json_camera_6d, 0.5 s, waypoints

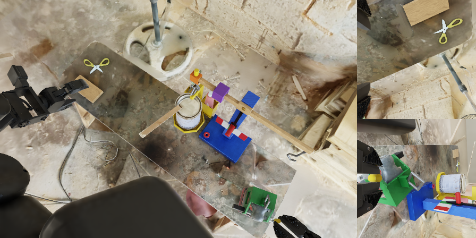R 340 348 784, -56 -45 70, 77 -60 23, 13. L -346 -95 850, 42 -29 86, 71 -49 -50, 82. Camera 995, 0 -36 -93
{"right": {"position": [0.340, 0.348, 0.784], "rotation": [-0.312, -0.665, -0.679, 0.770, -0.596, 0.230], "gripper": 0.013}, "left": {"position": [-0.346, -0.095, 0.850], "rotation": [-0.568, -0.823, 0.001, 0.710, -0.491, -0.505], "gripper": 0.082}}

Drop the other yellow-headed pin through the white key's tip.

{"right": {"position": [0.339, 0.351, 0.792], "rotation": [-0.313, -0.665, -0.678, 0.770, -0.596, 0.229], "gripper": 0.000}, "left": {"position": [-0.345, -0.097, 0.850], "rotation": [-0.565, -0.825, -0.006, 0.709, -0.481, -0.516], "gripper": 0.082}}
